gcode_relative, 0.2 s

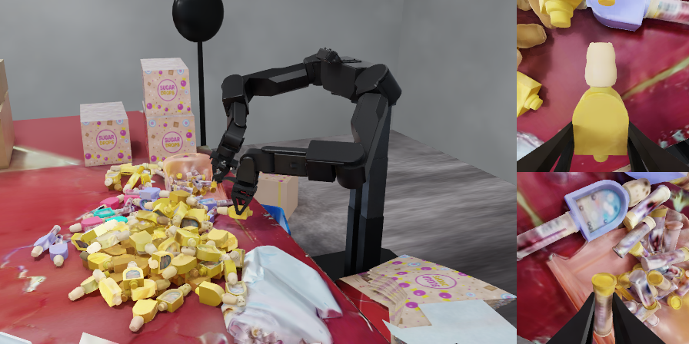R 500 -49 80, 35 -16 -92, 84 -39 39, 16. L 495 222 77, 17 -8 -98, -51 -86 -2, 48. Camera 995 1745 787, -32 -88 -34, -94 35 0

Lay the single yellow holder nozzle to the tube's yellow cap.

T1 G91 G1 X-1.0 Y0.5 Z-1.0 A0.3 B-0.2 C-0.5 S8.7
T2 G91 G1 X-5.4 Y-7.3 Z1.7 A-0.4 B-0.1 C8.7 S37.4
